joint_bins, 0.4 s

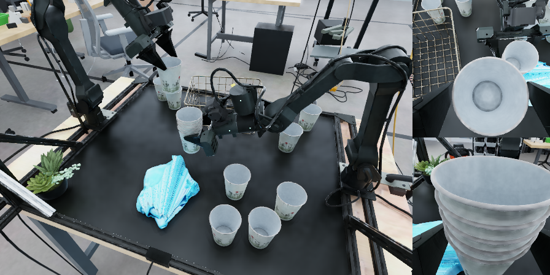R joints 7 102 47 35 0 0, -56 29 142, -11 94 -33, 99 12 1, 72. L joints 3 80 93 -68 -1 -1, 17 121 312, 3 -59 -81, -100 -6 0, 75. Camera -550 -184 593, 70 24 -67, 32 -95 0

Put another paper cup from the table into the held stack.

128 128 128 128 128 128 223 118 143 143 127 127 127 231
